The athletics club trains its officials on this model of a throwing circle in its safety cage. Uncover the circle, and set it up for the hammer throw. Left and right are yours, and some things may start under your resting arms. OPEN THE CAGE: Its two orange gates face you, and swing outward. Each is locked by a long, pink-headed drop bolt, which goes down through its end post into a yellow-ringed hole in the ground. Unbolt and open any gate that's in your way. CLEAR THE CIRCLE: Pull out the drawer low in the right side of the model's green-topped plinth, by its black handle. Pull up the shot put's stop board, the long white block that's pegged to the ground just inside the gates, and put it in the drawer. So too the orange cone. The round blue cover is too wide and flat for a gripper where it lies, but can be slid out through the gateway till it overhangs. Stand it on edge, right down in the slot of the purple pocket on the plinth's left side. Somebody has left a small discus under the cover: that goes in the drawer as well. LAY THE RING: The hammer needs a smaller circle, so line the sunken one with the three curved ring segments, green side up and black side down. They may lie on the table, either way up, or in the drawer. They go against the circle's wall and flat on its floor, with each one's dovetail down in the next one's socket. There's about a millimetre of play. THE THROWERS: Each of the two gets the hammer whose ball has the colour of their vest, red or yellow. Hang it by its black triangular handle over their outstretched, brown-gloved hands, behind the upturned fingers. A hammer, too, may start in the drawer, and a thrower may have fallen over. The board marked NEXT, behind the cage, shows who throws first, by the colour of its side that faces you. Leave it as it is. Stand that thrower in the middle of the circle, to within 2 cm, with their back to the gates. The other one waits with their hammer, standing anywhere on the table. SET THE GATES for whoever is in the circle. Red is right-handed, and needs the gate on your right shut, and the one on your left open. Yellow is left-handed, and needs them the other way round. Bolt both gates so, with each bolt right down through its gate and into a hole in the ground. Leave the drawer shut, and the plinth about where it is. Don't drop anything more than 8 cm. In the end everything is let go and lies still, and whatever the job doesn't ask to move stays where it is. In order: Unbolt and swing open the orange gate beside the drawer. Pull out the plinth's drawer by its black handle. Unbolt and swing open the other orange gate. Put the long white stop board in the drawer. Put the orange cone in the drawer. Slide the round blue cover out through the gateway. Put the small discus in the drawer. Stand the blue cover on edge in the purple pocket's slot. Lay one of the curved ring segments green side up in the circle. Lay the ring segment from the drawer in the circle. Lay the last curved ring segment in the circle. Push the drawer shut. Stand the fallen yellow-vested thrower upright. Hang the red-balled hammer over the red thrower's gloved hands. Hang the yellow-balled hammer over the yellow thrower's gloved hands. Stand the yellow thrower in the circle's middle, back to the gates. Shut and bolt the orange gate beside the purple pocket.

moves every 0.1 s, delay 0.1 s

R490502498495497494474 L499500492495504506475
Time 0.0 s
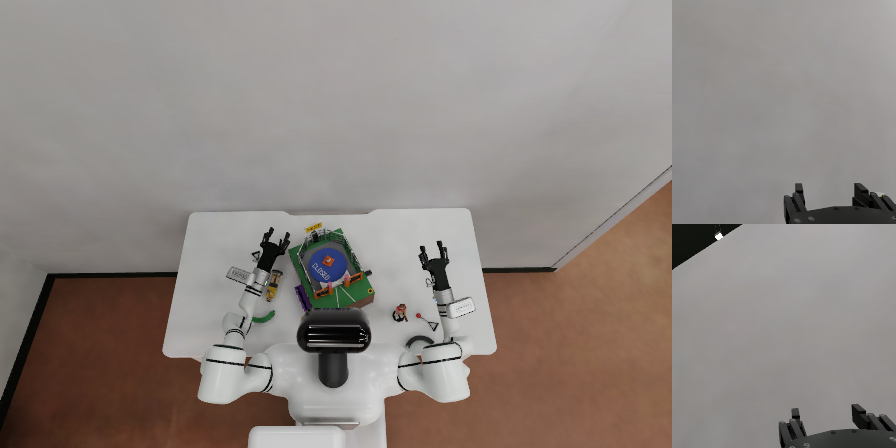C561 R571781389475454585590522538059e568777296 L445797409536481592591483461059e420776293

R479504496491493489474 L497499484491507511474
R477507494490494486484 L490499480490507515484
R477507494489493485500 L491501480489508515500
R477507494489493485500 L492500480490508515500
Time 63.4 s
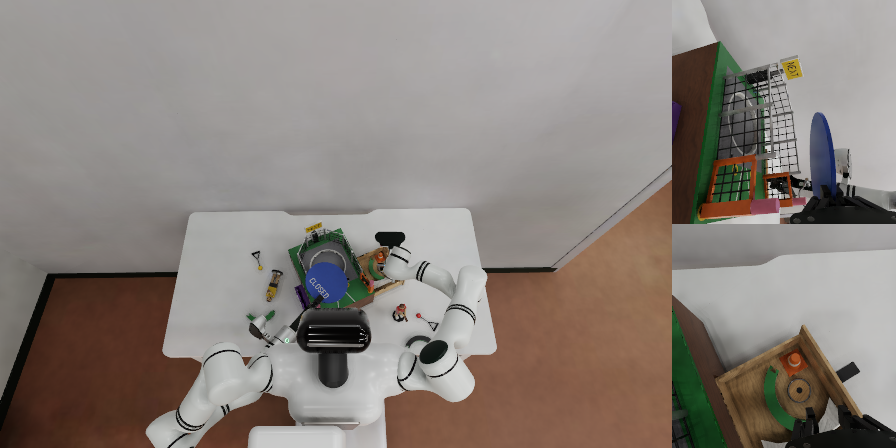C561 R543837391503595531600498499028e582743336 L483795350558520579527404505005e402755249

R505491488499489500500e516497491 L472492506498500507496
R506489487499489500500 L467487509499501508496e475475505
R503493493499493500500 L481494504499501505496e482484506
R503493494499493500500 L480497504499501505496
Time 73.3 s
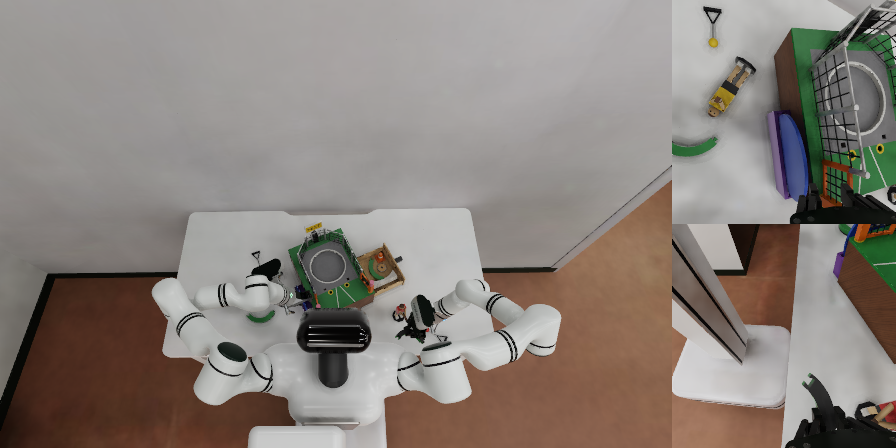C561 R554831331456589486484507598016e614727305 L468814352528594520590467529028e393736324

R480477505494506513490 L505486501506505487500
R484483505495505510490 L501491499503503491500
R484484505495505509490 L501491499503502492500
R478479507494506512490 L505486500505504488500
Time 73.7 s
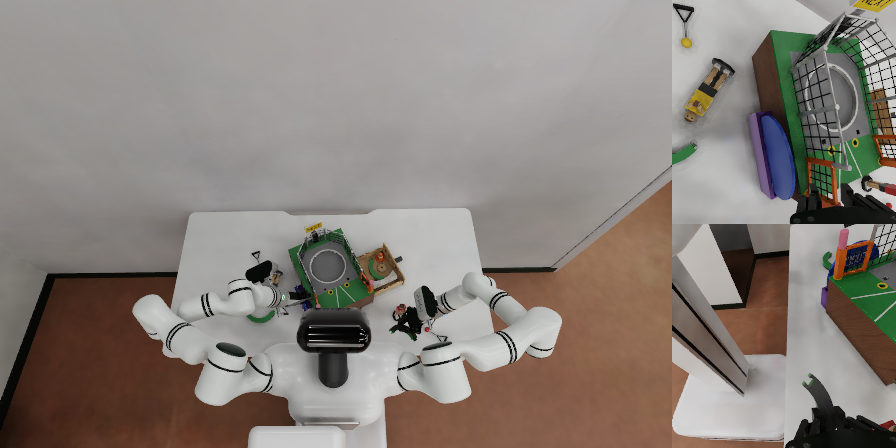C561 R547824333442580484490512599016e614729304 L470809352543587524586452520028e385736314

R482482508496505510490 L502489499503503490500
R482483507496504510490 L501490500503502491500
R477479509494505512490 L505486501505504489500
R479482509495504510490 L503488501503502490500
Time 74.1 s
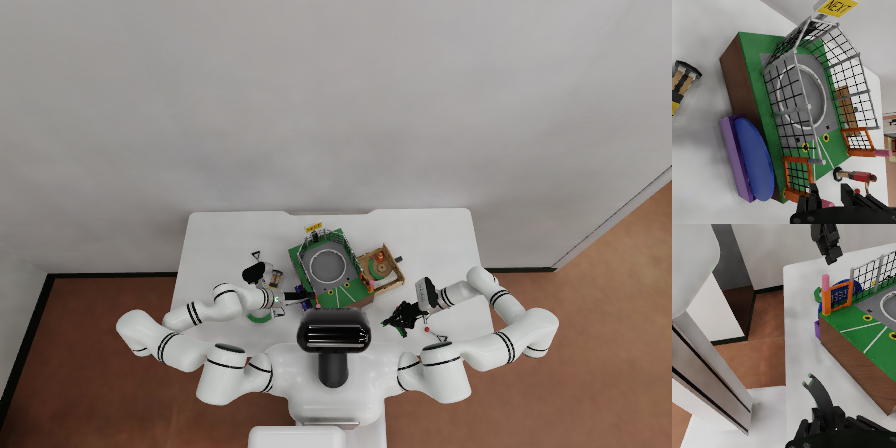C561 R539816336429568484495518598016e612733305 L473804351558577526578438509028e379733303

R478482511496504510490 L502489501503502490500e494499479
R475479512495505512490e493516503 L505486500505503488500e496502478
R478481511496505511490 L504488500502501489500
R478481510496505511490 L503489501502502490500
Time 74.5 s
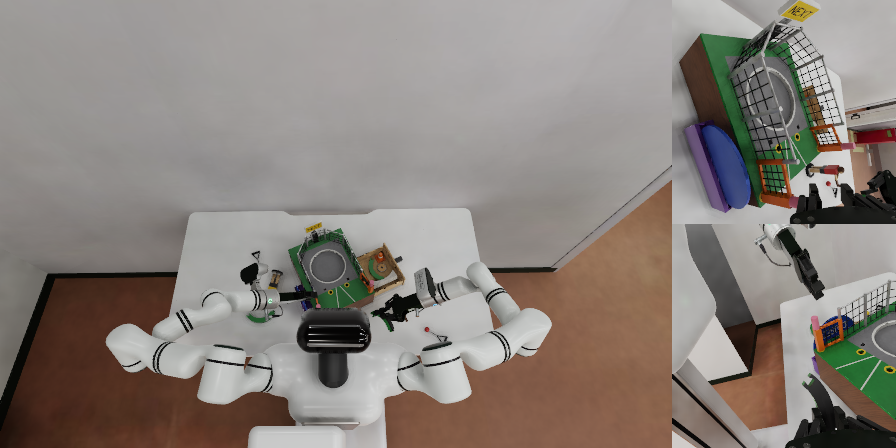C561 R530808340418555485499524597016e610738307 L476798351571565527568427499028e377733295

R476479511494505512490 L505487501504503489500
R478481510495504510490 L506489499502502489500
R477481511496504510490 L507489499502502489500
R474478513496505512490 L507487500504504488500
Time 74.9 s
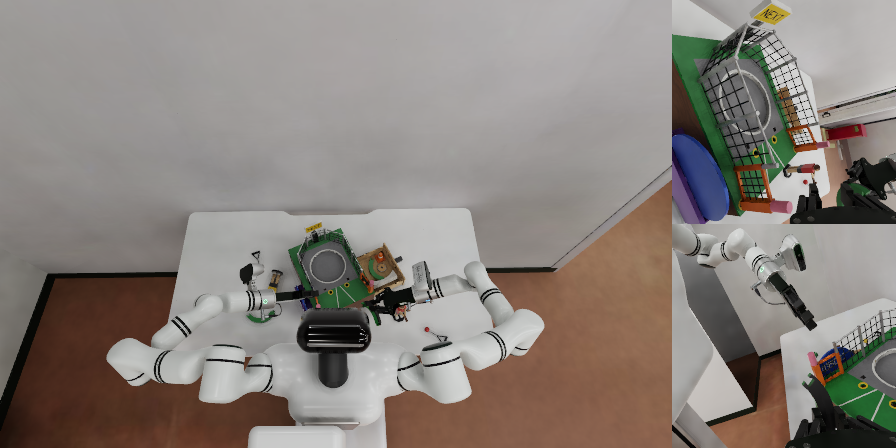C561 R521800344410541488501531595016e608743308 L478793351581553526557418490028e378739288

R477480511496504511490 L507489499503503489500
R477480511496504511490 L507490500502503488500
R475478513495505512490 L507489499504505488500
R478480512496505511490 L506490500503503489500
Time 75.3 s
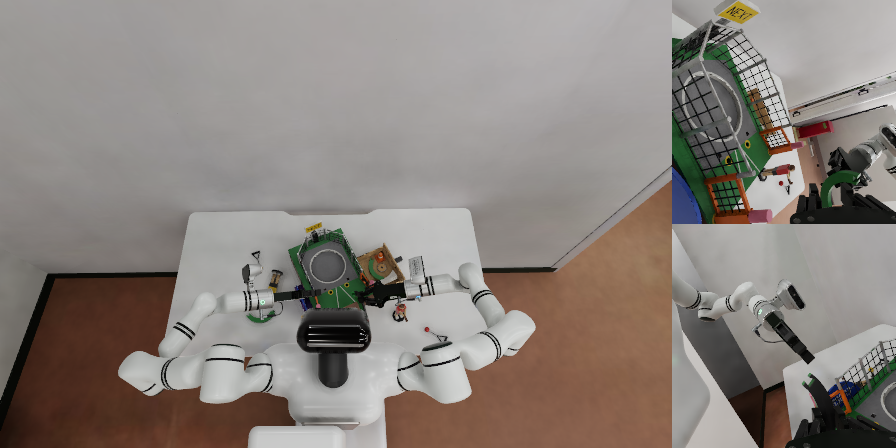C561 R511791349403525492502538593016e604748308 L481788351590537524542412480028e383748284

R478480511496505511490 L507490500503504489500
R478479511495505511490 L506491500504504488500
R480481509495504510490 L506492501503504489500
R484484508496504509490 L505494500502503491500
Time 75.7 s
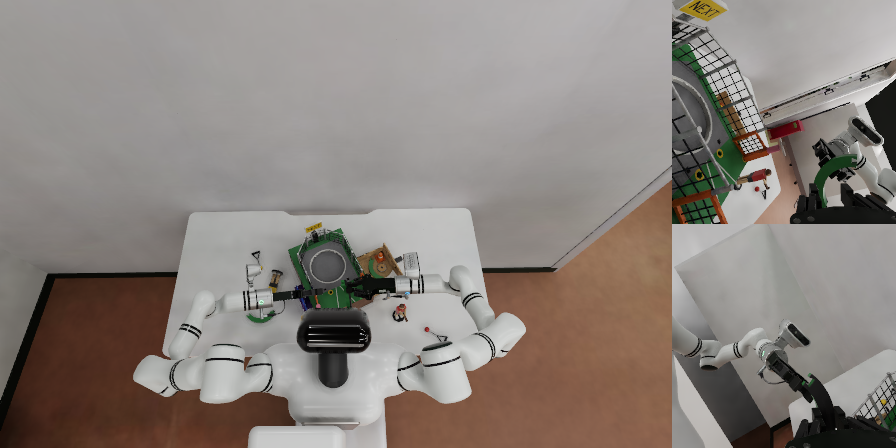C561 R502783353400509498502544590016e600754308 L483784350596521520526408472028e388756284

R487487506497504508490 L504495501503503493500
R490490504498503506490 L503497501502502494500
R492491503498502505490 L502497501501502495500
R493493503498501504490 L502497500501502496500
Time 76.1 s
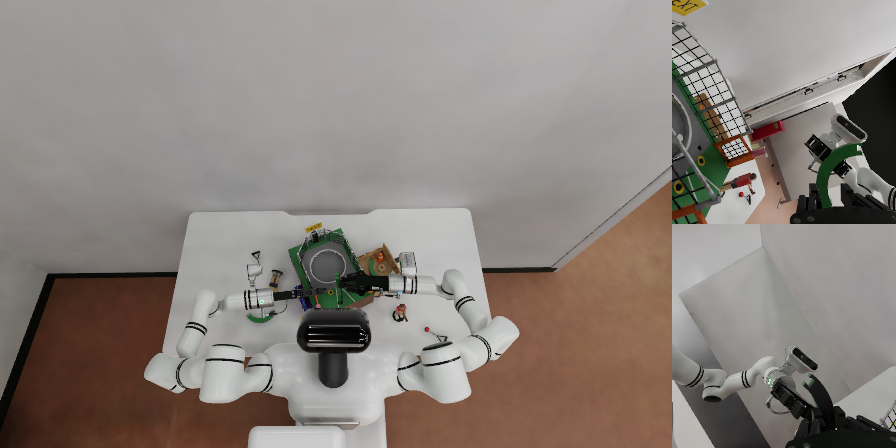C561 R497778355400499503502548588016e597758307 L485783350598511516516407467028e392760286

R494494503498501503490 L502498501501501497500
R495495503499501503490 L502498501501501497500
R495494502499501503490 L501498501
R497497501
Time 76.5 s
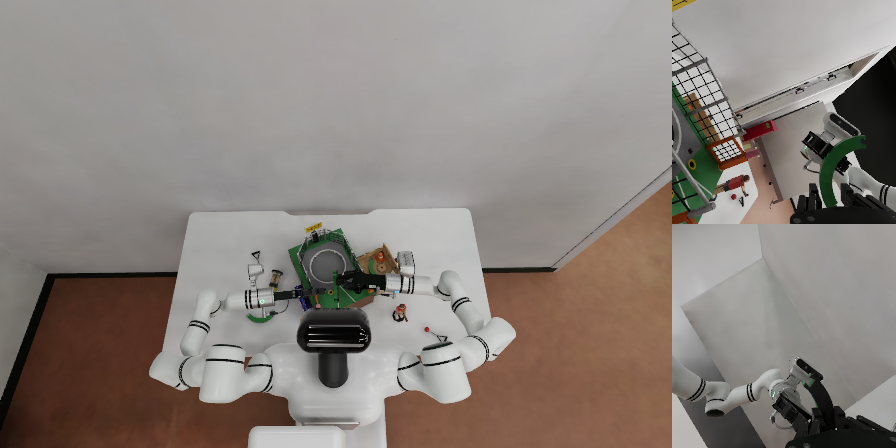C561 R495776356400495505501549587016e596759307 L485782350599507515512407465028e394762288

R499499501 L502498500503503492500
L505497500506506486500
L505498501503504490500
L503497501500501497500
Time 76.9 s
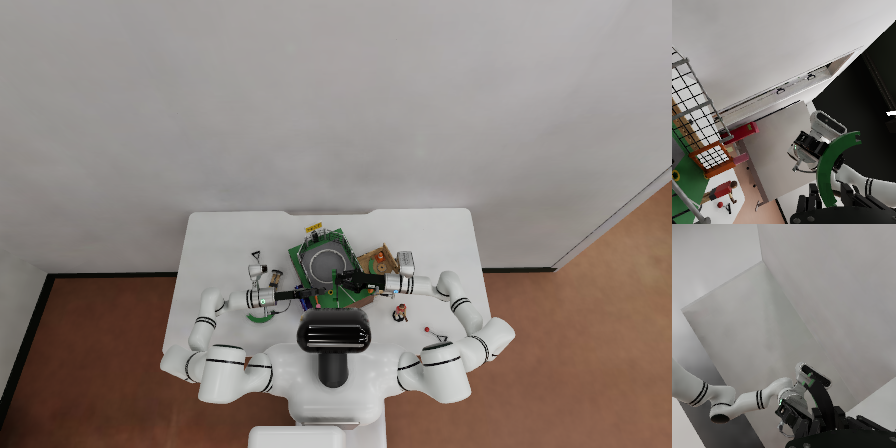C561 R495775357400494505501550587016e596760307 L486782350599495510499409459028e399765293

hold
hold
L499501501
L499501501
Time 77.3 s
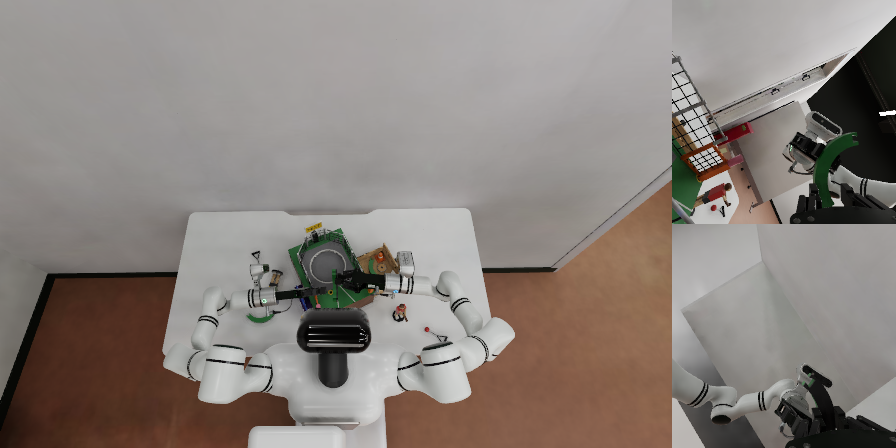C561 R495775357400493505501550587016e596760307 L487781350599494509498409459028e400766294

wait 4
L506500501
L511500502
L513499500
L508499500
L507499500
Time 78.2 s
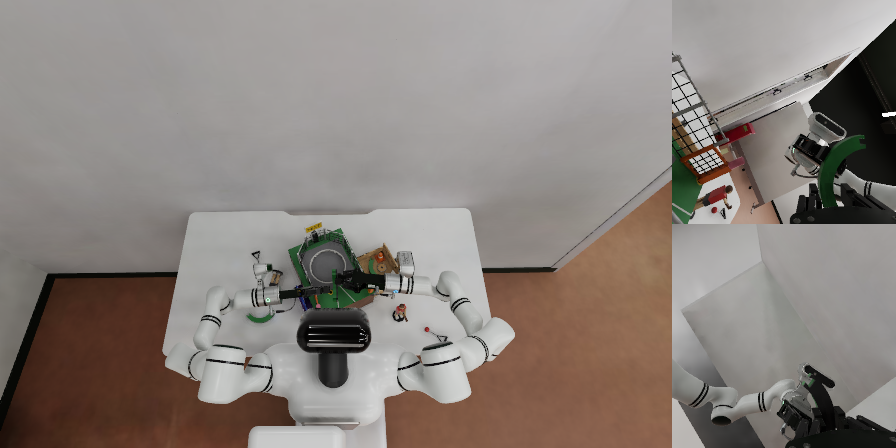C561 R495775357400493505501550586016e595760307 L490781351599494510498408460028e401767294

L508499500
L509498499
L509498499
L508499500
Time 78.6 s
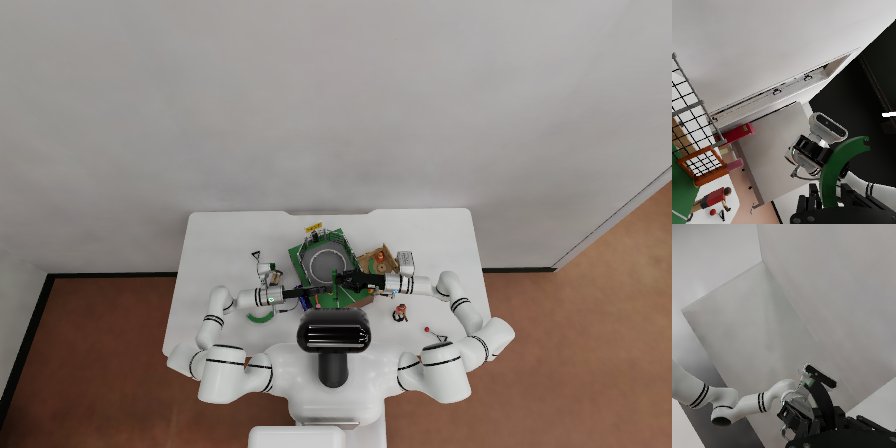C561 R495775357400493505501550587016e595760307 L492781351599494510499408460028e402767294

L505499499500500499480
L503499499500500499480
L502500499500500499489
L501500499500500500492
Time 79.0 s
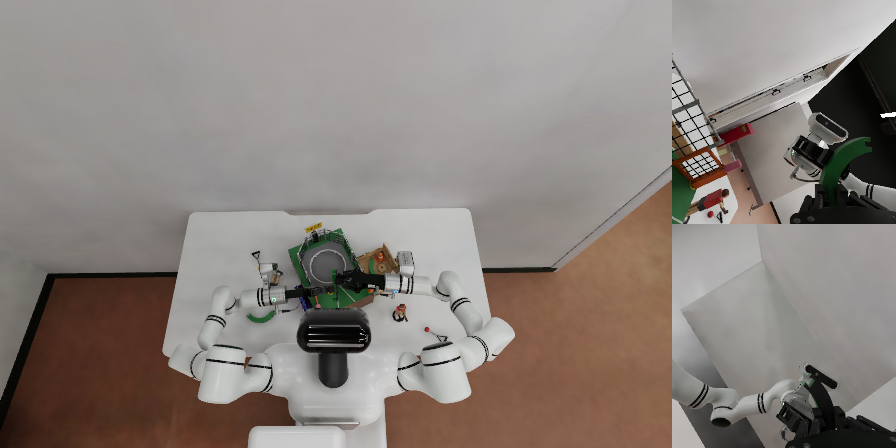C561 R495775357400494505501550587016e595760307 L494781351599493510498408460016e403768294

L501500499500500500493
L501500499500501500493
hold
hold
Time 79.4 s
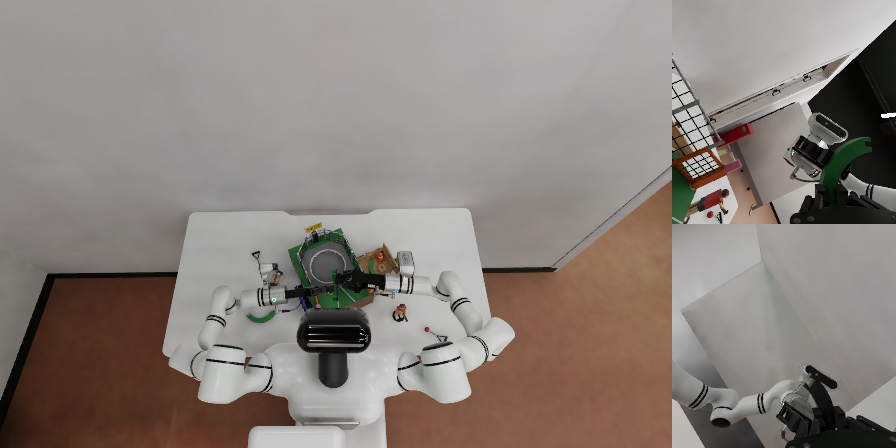C561 R495775357400494505501550586016e595760307 L494781351599493510498408460016e403768294

hold
hold
R499499499500500500516
R499499499500500500516
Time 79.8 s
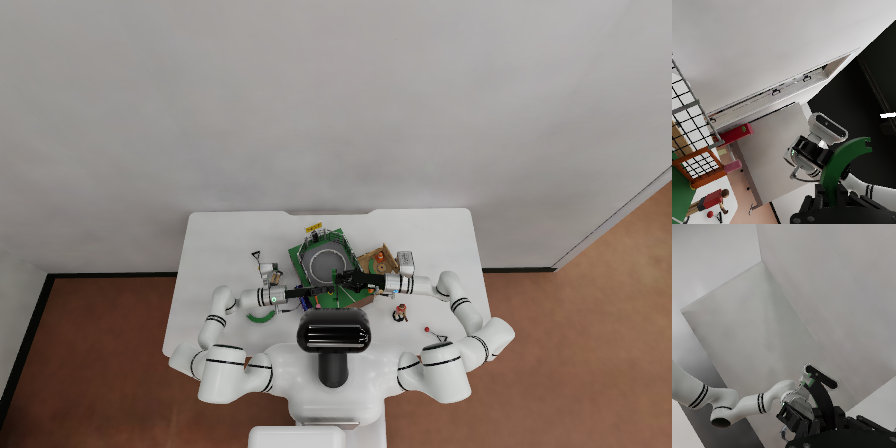C561 R495775357400493505501550587017e595760307 L494781351599493510498408460016e403768295

R500501500500500500512
R501503501 L499498502
L499498502
L499499502
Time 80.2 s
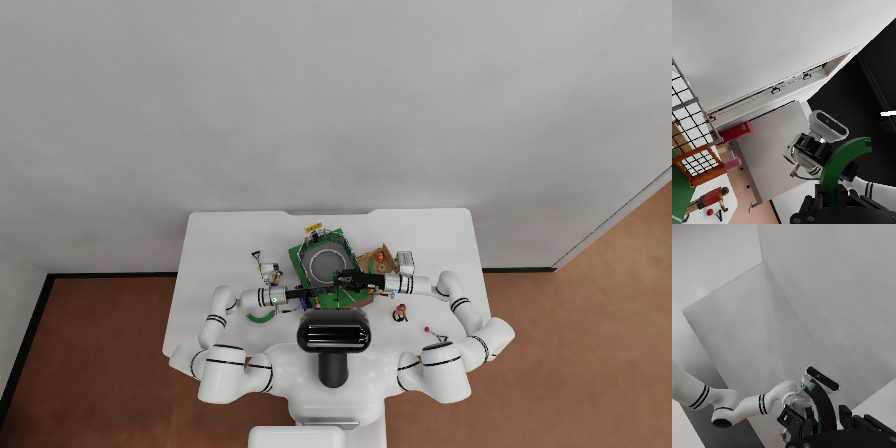C561 R494775357400493505501550587031e596760307 L494781351599493509498408460016e403768295

hold
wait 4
R515502499 L497506506500499506490
R530503499 L495512512500498513490
R530502500 L495512511501499513490
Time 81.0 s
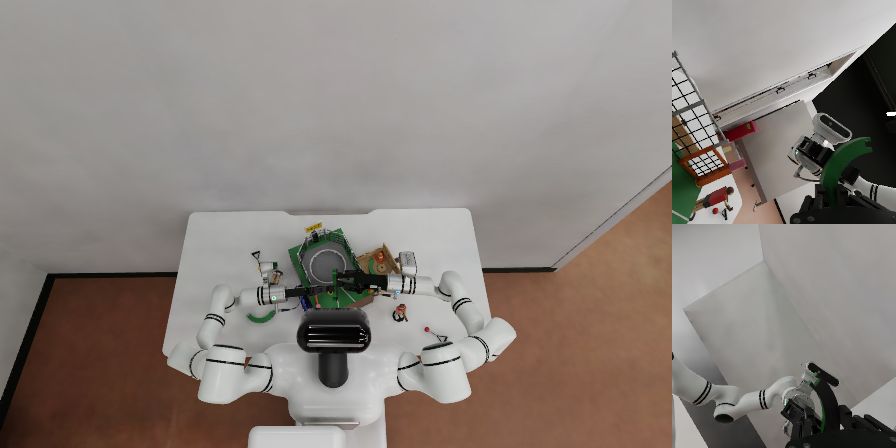C561 R498775356400493505501550587031e597758307 L493782353599499510503408461016e401766295

R524504500500501492500 L495513512502499514490
R522508500500502484500 L494517516501499518490
R522509501501502482500 L492517519501499520490
R521509500501502482500 L491516520502499520490
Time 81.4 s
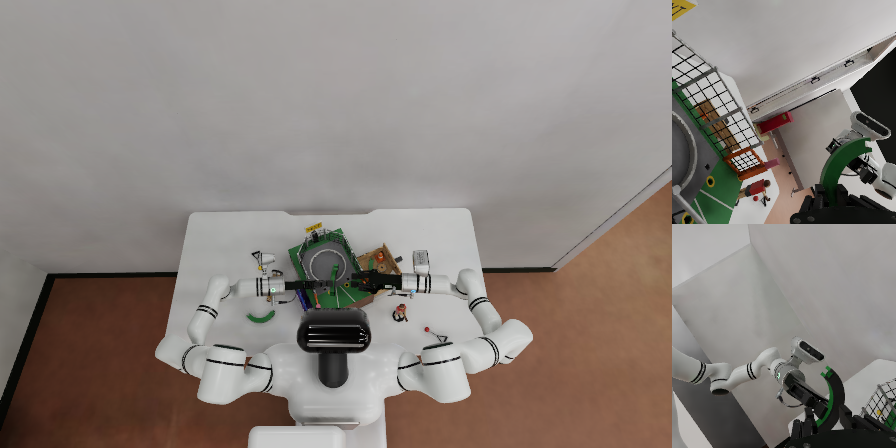C561 R508778356401508506510549587031e604750304 L491789359597522512525411462016e395760299

R520509501501502481500 L491516520502499519490
R520509501501502481500 L491516521502499519490
R520509501501502482500 L491516522502500520490
R520510500501501482500 L491514522502500520490
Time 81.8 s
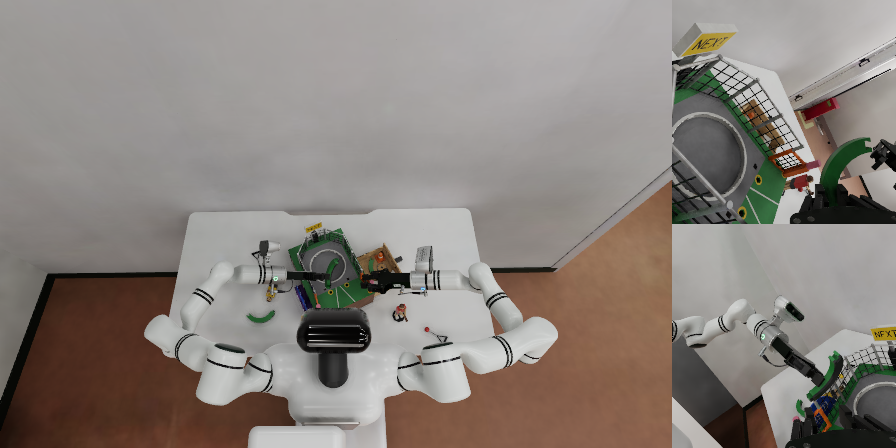C561 R516781357406531509523545586031e612737302 L488795367588545514546420463016e390751307

R519509500501501482500 L491514522502500520490
R518508500501501482500 L491514521502500520490
R519508500501500481500 L492514522502500520490
R519508501501500481500 L492514522503501519490
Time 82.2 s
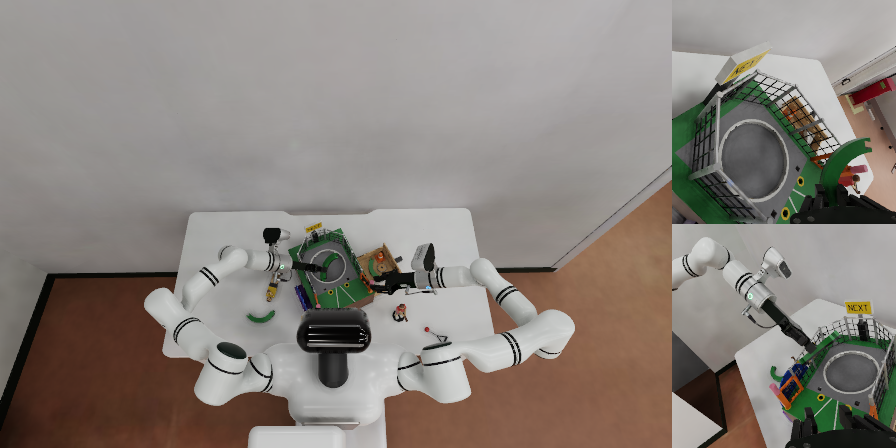C561 R525786357419558512538536585031e615720302 L483803376569571515571439465016e392738322

R519508501501501482500e497467506 L492514521502501519490
R519508500502501482500e495469506 L492515520501500520490e527474531
R519508501502500481500 L494515519502500520490e531478529
R519507501501500481500 L495515517502500519490
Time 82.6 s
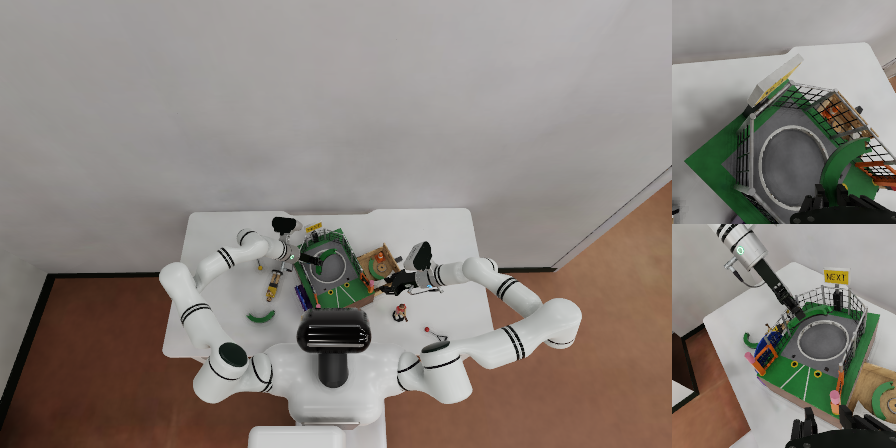C561 R534790357438577514548524584031e614706305 L479809385546587517586461465016e401728335

R519507502502500482500 L495517515501501519490
R519507501502499482500 L495518514501501519490
R519507501501499482500 L497518512501500519490
R519507501501499481500 L497519510500500519490
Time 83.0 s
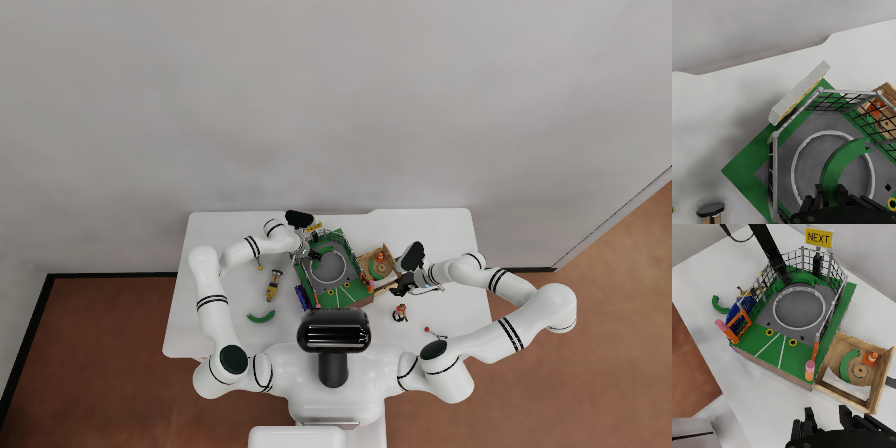C561 R542793357461591515555510583031e609695310 L475817391520596519593487466016e417724344

R516506501501499484500 L499520506500500516490
R511504501501498488500 L500519503500500512490
R509503500501499490500 L500516501500501509490
R507503500501499492500 L499513501500500507490
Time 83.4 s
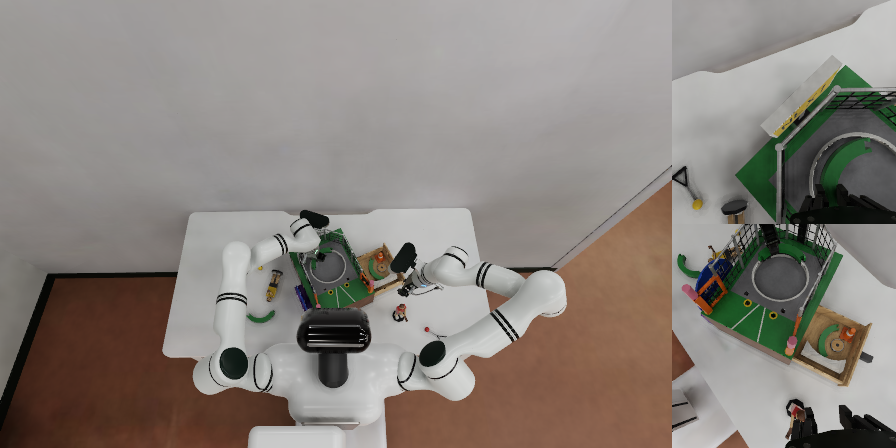C561 R549796358481597516556497583031e605692317 L473824394499598519594507467016e434726347

R503502500500499496500 L500508500500500504490
R504502500500500496500 L501504499
R506502500500501494500
R506502499500500493500
